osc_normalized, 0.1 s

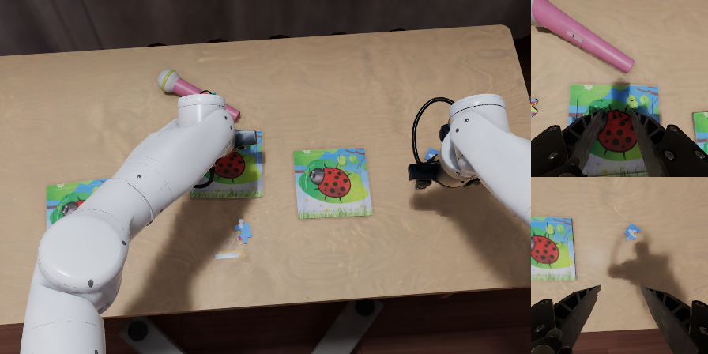R 437 -367 103, 6 -7 -100, -5 -100 7, 57. L 589 19 23, 30 -10 -95, -8 -99 8, 39. Camera 90 -11 1091, 37 -4 -93, -10 -99 0

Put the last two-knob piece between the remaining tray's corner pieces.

[0.000, 0.000, 0.000, 0.000, 0.000, 0.000, -0.40, 0.004, 0.002, -0.001, 0.000, 0.000, 0.000, 0.14]
